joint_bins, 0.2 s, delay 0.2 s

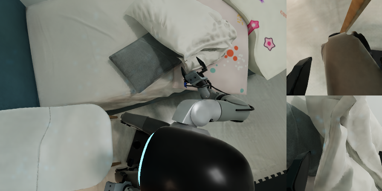R joints 56 -27 -15 20 9 -53 -40, -21 -433 657, 60 -80 -2, -60 -46 65, 78. L joints -15 9 12 77 -3 -14 -12, 177 222 371, 54 0 -84, 6 -100 4, 78. Camera 105 -31 1261, 8 -29 -95, -96 -27 0

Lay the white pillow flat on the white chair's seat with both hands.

127 126 128 128 130 129 129 254 128 128 128 128 128 128 128 255
